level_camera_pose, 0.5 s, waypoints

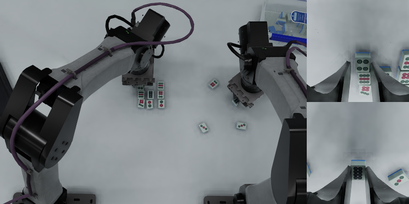R 219 824 286, 22 97 14, 58 -1 -81, 16. L -43 836 333, 1 97 25, 100 0 -5, 23. Camera 860, -1 95 32, 100 1 0
R555706321522597514558499419016 L489709333501597525600500495023

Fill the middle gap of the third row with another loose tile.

R514702330504596528597504475009 L458701344514596526591498460045
